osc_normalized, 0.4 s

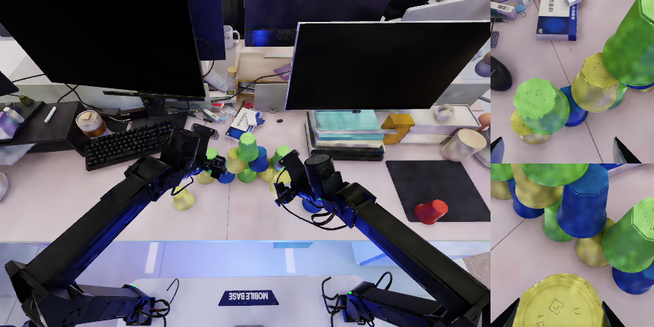R 329 -110 173, 57 44 -70, 61 -79 0, 53. L 381 115 219, 64 -27 -72, -39 -92 0, 71. Camera -1 8 805, 53 0 -85, -1 -100 0

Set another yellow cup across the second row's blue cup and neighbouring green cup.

[0.332, -0.045, 0.380, 0.008, -0.003, 0.034, 0.11, -0.153, 0.602, -0.239, 0.004, 0.000, 0.345, -0.62]
